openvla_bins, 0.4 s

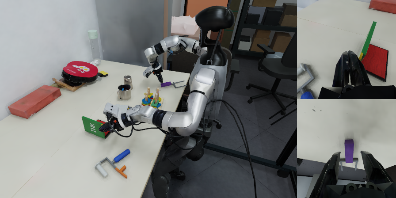R 81 -119 1194, 35 75 56, -10 -56 82, 39. L -192 123 766, -90 36 26, 1 -57 82, 1. Camera 627, 0 -82 -57

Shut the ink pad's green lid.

128 128 128 128 128 128 124 142 113 152 127 128 127 6
